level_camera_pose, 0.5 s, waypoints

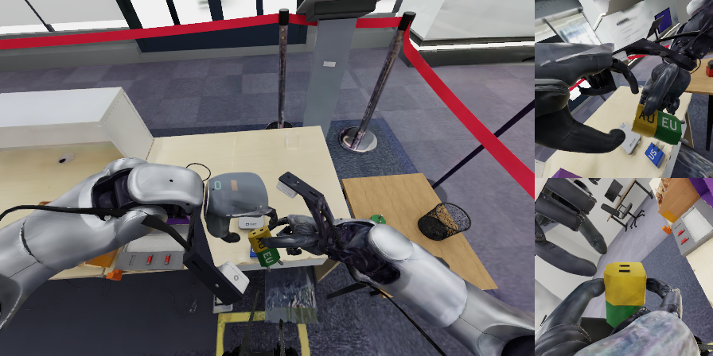R -19 415 138, -92 16 -37, -10 81 58, 41, tips 72 93 130, 61 146 131, 38 110 68, 21 117 74, -1 120 70. L -37 371 142, 17 99 0, -92 16 -36, 63, tips 54 -74 138, 45 -160 139, 17 -116 74, -1 -125 83, -22 -128 77. Camera 638, -3 82 58, 100 3 0
R495604284408516463490581558041t500500500i500500500m500500500r500500500l500500500 L491593286517599500408516464063t500500500i500500500m500500500r500500500l500500500

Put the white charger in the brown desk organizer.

R495604284408516463490581558028 L492602285517599499408515463068
